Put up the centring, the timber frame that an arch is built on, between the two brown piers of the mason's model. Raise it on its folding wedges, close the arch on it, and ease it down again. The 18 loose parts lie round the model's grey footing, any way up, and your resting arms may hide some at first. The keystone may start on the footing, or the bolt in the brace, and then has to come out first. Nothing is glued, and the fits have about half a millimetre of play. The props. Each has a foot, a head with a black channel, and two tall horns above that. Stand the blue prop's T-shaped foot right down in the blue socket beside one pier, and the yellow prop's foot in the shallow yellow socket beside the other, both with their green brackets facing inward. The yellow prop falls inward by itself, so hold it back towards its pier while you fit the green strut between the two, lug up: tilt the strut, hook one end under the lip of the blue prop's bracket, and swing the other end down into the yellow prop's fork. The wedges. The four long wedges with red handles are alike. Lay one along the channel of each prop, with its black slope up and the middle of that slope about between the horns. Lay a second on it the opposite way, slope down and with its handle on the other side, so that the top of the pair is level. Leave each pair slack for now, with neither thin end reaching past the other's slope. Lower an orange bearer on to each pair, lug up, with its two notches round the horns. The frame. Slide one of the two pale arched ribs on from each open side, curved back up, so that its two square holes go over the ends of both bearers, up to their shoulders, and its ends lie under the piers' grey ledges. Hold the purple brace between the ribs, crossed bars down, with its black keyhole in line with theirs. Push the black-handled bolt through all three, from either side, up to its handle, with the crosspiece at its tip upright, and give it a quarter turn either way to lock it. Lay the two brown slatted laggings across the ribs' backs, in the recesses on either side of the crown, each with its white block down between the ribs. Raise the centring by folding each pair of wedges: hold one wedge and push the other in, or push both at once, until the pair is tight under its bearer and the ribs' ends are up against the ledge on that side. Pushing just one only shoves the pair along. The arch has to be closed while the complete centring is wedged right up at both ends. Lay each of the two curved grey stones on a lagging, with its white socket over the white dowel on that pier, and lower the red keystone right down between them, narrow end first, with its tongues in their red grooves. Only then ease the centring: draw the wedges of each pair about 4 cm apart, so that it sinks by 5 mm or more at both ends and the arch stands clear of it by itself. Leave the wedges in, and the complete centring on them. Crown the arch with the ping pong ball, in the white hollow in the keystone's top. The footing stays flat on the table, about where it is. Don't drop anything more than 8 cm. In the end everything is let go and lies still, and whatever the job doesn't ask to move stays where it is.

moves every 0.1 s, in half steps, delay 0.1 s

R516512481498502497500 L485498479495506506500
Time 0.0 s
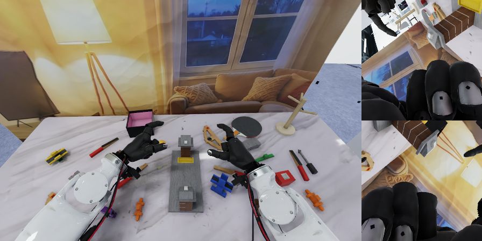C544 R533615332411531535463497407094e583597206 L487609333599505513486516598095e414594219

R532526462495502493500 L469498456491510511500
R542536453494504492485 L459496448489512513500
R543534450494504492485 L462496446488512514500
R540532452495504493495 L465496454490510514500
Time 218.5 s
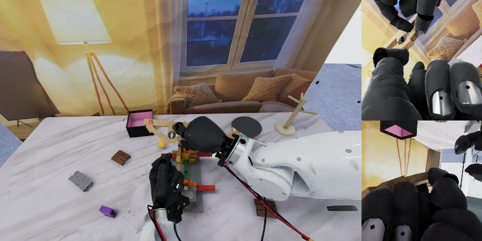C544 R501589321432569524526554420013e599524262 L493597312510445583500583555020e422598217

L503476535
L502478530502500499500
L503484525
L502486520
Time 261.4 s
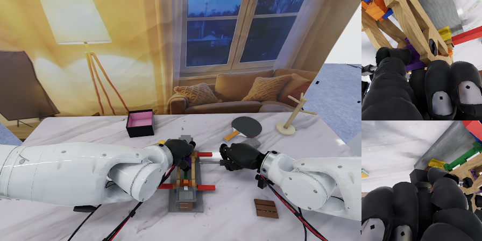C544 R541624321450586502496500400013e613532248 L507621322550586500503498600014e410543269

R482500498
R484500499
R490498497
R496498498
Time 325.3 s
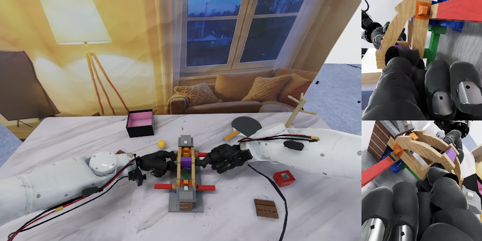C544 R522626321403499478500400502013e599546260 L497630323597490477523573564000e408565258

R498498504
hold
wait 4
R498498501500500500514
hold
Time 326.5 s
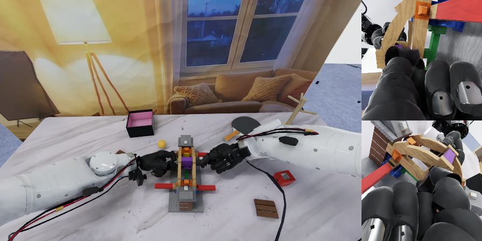C544 R521625322403498477501400503016e597546262 L497630323597490477523573564000e408565258

R505500504
R504502502
R504502502
R504502502500502500511
R504502502500502500511
R504500502
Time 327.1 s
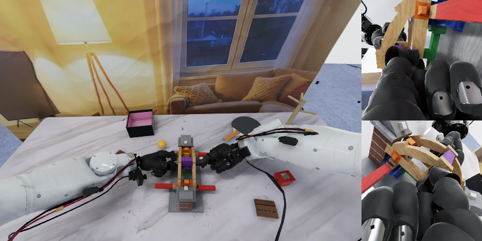C544 R521625322403498477501400503018e597546262 L497630323597490477523573564000e408565258

R506502501
R506502501
R506502501
R513500501 L488496501
R521500502 L478492501
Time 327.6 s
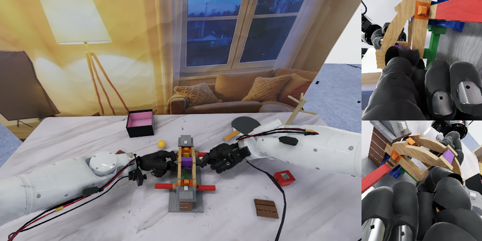C544 R521625322403498477501400503020e598546262 L496630323597490476523573564000e407564258

R527500503 L468488503
R527500503 L467486506
R525500504 L470486506
R515500504 L482490506
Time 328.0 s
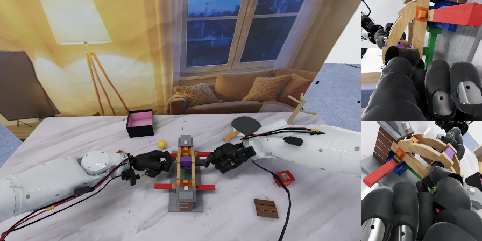C544 R525625322403498477502400503020e599546261 L491629323597491476523573564000e404563257

R516500506 L493494505
R520500503 L501496504
R522500507 L499496506
R521500505 L499496506
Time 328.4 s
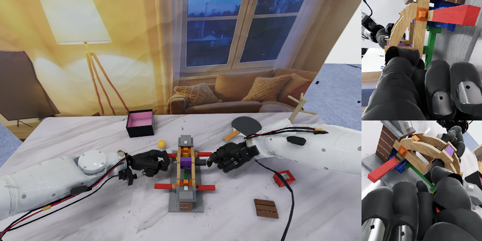C544 R528624322403498477502400503020e599546261 L490628323597490476523573564000e403563256

R521500505 L499496506
R521500505 L501496504
R515500504 L501496504
R507502503 L500496503
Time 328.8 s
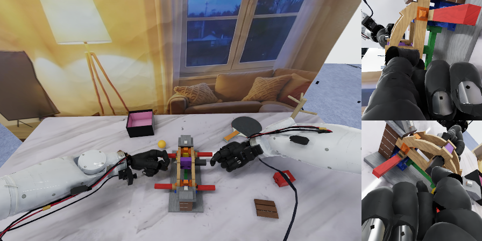C544 R530624323403498477502400503020e600545260 L490628323597490476523573564000e403562256

R504502502 L500496503
R506502501 L500498503
R504502502 L500498503
L500498503
R503502500 L500498503
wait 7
R508490497515492497500 L482480496505508504500
R511480495528486495500 L463458489510518510500
R509472496530486498500 L451446490514524512500
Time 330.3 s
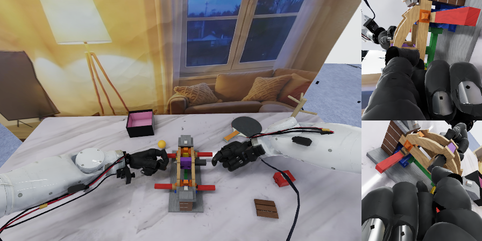C544 R532624323404502474499400496020e601544259 L487625322596493472524572565000e402560256

R508472494530486498500 L453444489515526514500
R507482495519490499500 L468462493511518509500
R505480497519490499500 L471462494511520509500
R508478494529484496500 L467458484515528514500
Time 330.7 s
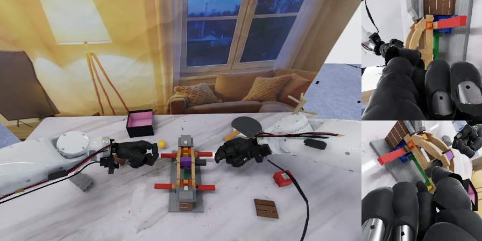C544 R534619322407511465498403475020e606540256 L479615319589505454531568566000e396551256

R511472495533484498500 L465450488519528513500
R508470494533484498500 L471452486520530511500
R510472493532484497500 L477460485520530511514
R510472493532484497500 L479462488521530512507
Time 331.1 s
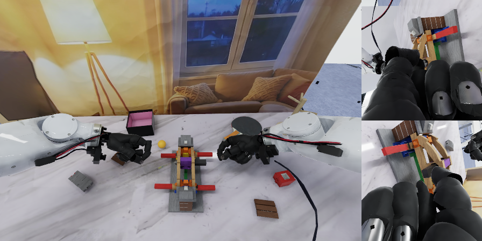C544 R536615321411521459500411454020e609538253 L473607316578518440538563568001e395546256

R511472495532484497500 L485466486521530512505
R508472494532484497500 L491468487523528511500
R508472494533484498500 L496472483521530509506
R510472493533484498500e519500472 L500474483521530509506
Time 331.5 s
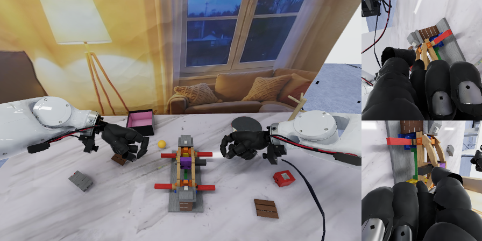C544 R539609320418535455505425434020e613535248 L470601313561534429548556568007e394541257

R513474494532486497500 L507480483521530509509
R508472494532486500500 L512480482523530508507
R508472494532484500500 L516484484525530507509
R509470496532484497500 L520486483523530505507
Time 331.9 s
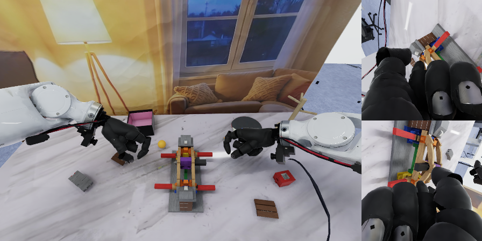C544 R541605318424547456512443419020e617534243 L470597310543550424559548565017e395537258

R509470496532484497500 L523490481523530505509
R509470496533484498500 L526492481523528505506
R509472496533484498500 L531494481523528505508
R511472495532484497500 L532496480525530504507
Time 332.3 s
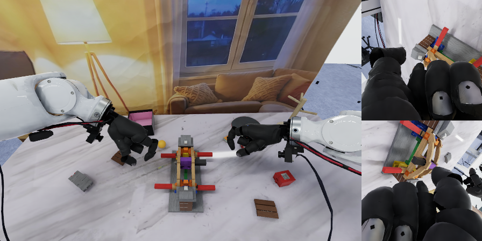C544 R544600317431560460521464409020e619533239 L474595307525564427570540559027e396534259

R505480497519492499500 L534498478527528503509
R500490500 L535500480527528503507
L537500479525528504509
L539502479527528503507
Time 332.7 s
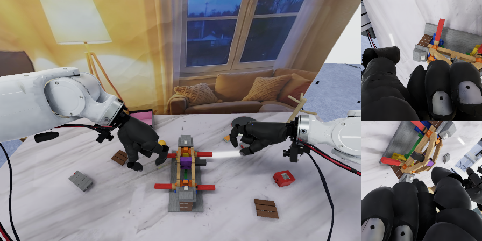C544 R545597316433565463525474407020e620533236 L481595303507580440581531550039e398533261

L543504477527528500509
L544504476526526501507
L544508476526526501509
L547510476527526500506e511518509
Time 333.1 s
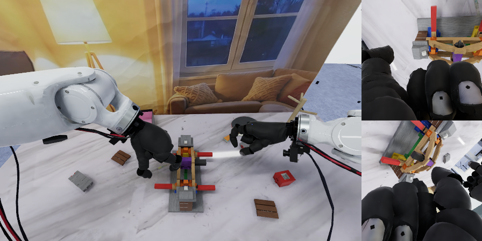C544 R545597317433565464525474407020e620533236 L489596300496590457589523540050e400534262

L550514474527526500508
L555514473526526499507
L558518474529524499509
L560520474529524499507
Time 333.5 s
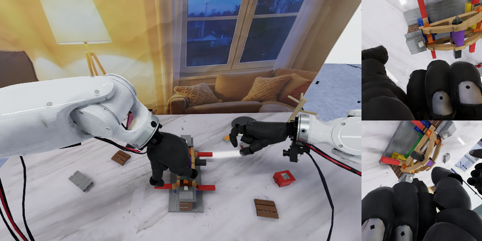C544 R545597317433565464526474407020e620533236 L498599297490597477594516530059e402537264

L565524471528524498509
L569526473528522498507
L544518479516514498500
L544520479513514498506
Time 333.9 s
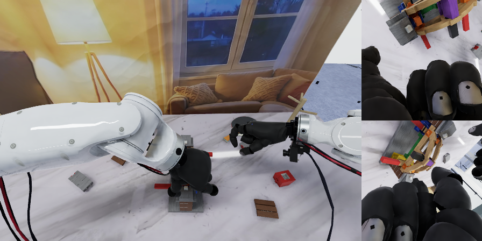C544 R545597317433565464526474407020e620533236 L511603292490599499598510517069e409541268

L556528485523516498506
L551526476516514498500
L550526477513512498507
L557530484520514498506
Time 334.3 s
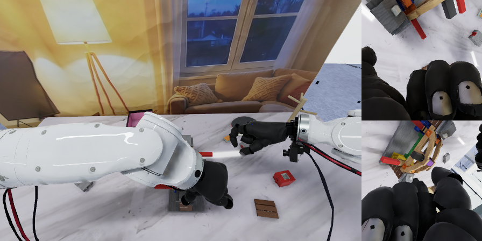C544 R545597317433565464526474407020e620533236 L520608291492599515599507510077e415545271

L558532478520514498500
L558534478518512497500
L562536480518512497500
L565538481519512499500
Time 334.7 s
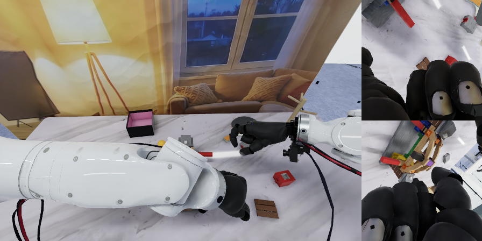C544 R545597317433565464526474407020e620533236 L533614288496595531600503502079e424549273

L538526485512508499500
L540526487509506499500
L553532492516508498500
L565538481518510497500
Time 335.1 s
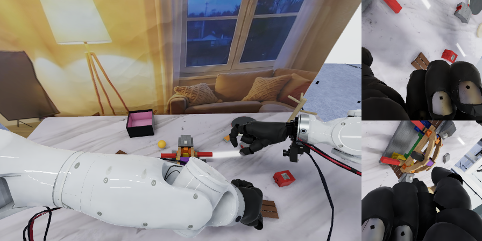C544 R545597317433565464526474407020e620533236 L541618287499592539600502497079e432552274

L538526485510506497500
L538526488509506499500e543506502
L553532492516506498500e558510498
L566538485518508497500
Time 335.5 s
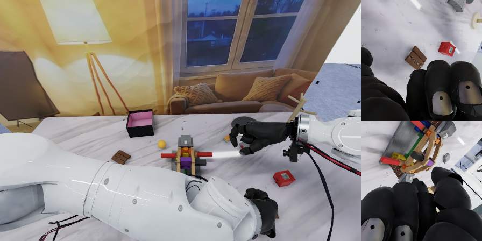C544 R545597317433565464526474407020e620533236 L551624285503587549600501493079e441555274

L540526487509506499500
L538528488509504499500
L551530493513506498500
L553536485512506499500
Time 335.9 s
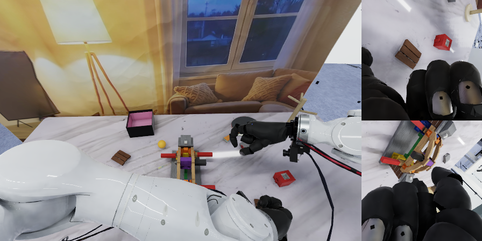C544 R545597317433565464526474407020e620533236 L561629283507582556599500489079e451559273

L533522491509504499500
L526520491507502500500
L528518495507502500500
L529518492506504498500
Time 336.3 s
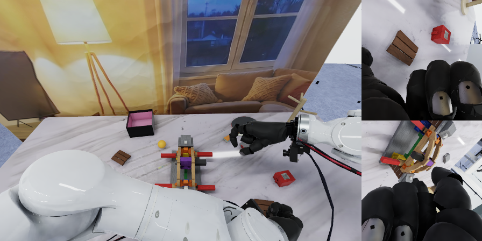C544 R545597317433565464526474407020e620533236 L568634282509578562599500486079e459562270

L523514494506502498500
L514512495
L510510497
L510512503502502499500
